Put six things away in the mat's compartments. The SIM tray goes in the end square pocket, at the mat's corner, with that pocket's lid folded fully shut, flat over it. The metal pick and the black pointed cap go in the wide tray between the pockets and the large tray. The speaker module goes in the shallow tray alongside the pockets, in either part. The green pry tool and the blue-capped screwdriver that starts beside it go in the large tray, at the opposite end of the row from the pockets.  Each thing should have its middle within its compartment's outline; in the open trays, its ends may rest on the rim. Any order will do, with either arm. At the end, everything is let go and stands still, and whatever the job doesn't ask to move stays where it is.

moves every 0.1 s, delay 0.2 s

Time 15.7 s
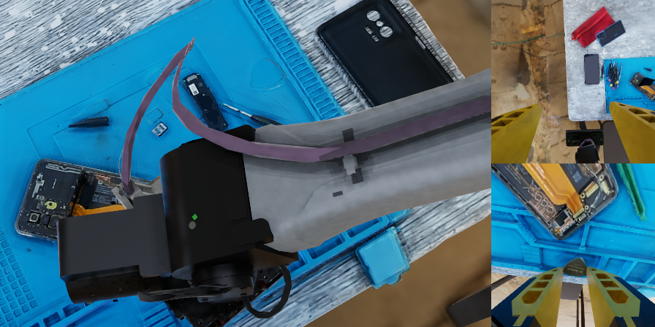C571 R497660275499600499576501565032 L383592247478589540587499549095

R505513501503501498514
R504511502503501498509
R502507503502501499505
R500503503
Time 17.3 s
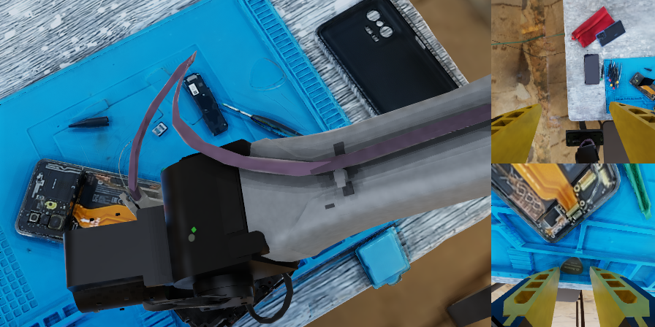C571 R498662275503600502577497564042 L383592247478589540587499549095

R493464548498506504500
R493468543498504504500
R493472539498502505495
R490475538498501506495
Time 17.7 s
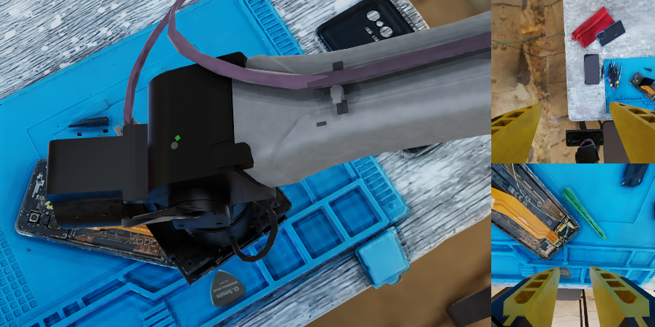C571 R496657290503600501583497556042 L383592247478589540587499549095

R491479537498500506500
R490483539498501505500
R489488541497501505500
R489494539497501504500
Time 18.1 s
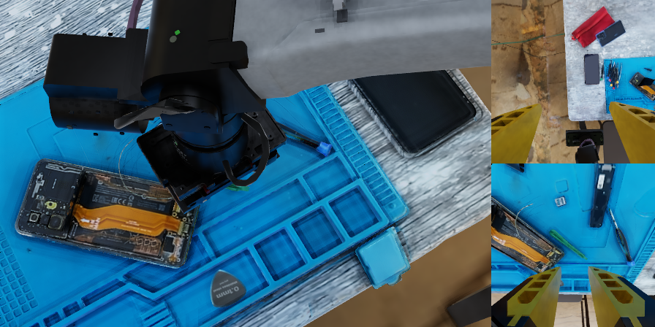C571 R494653303500600501585499553038 L383592247478589540587499549095

R492503534497501503500
R494508527497501502500
R493508521497500502500
R489505518498500504500
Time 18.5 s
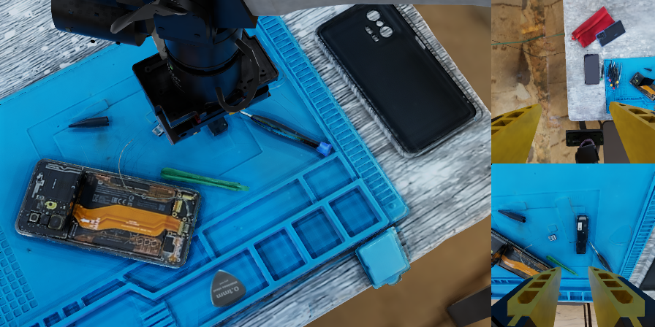C571 R493654315499600500587501549038 L383592247478589540587499549095

R488502516498500505500
R489499512498499505500
R489499509499499505500
R489500507499499505500
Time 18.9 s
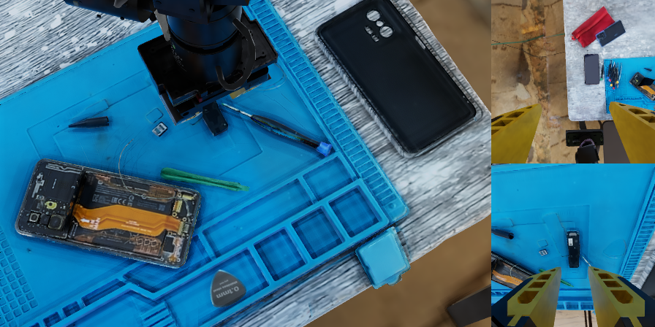C571 R493657320499600498588502547038 L383592247478589540587499549095

R490502506499500504500
R491504506498500504500
R492506507498500504500
R492505507498500504500
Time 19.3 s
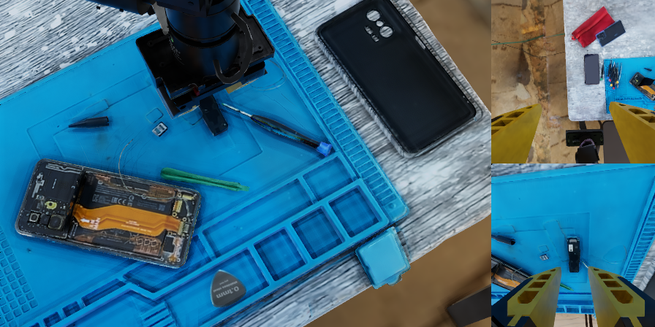C571 R492658321498600499588503547038 L383592247478589540587499549095

R494503504499500503500
R496503502
R497502501
R497502501
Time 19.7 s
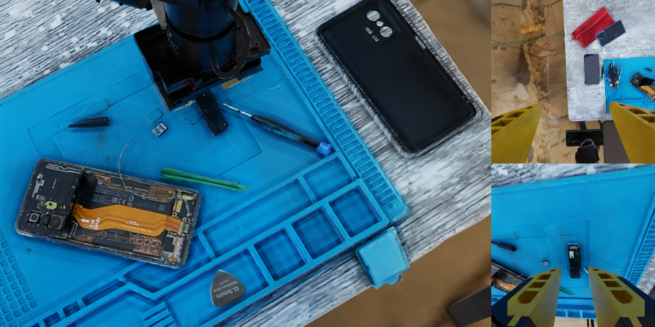C571 R491659323496600499589504546038 L383592247478589540587499549095

R497501501
R497501501
R497501501
R498500501
R498499501
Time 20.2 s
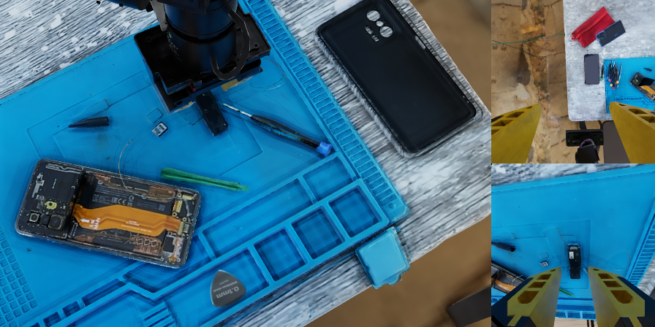C571 R491660323496600498589504546038 L383592247478589540587499549095

R498498501
R498498500
R499498500
R499498500
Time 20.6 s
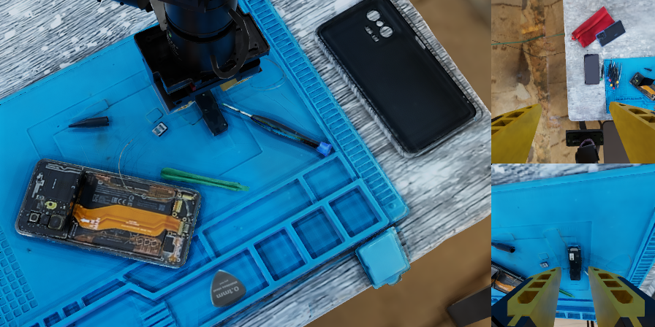C571 R490660323495600497588505547038 L383592247478589540587499549095

R499498500
R499498500
R498503502
R498507504
R498512504
R499516503
R501517501
R503517500
R504514499
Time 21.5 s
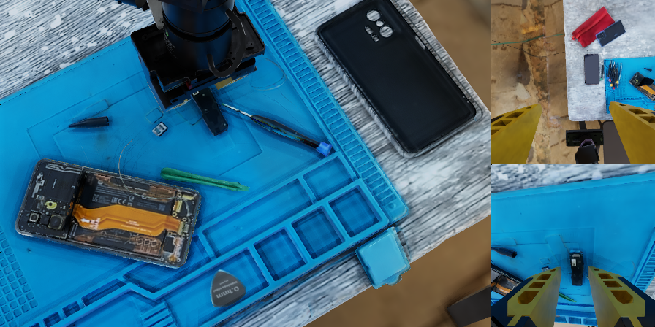C571 R489662324493600498588507547038 L383592247478589540587499549095

R503511499
R504508499
R504507499
R505507499499500498495
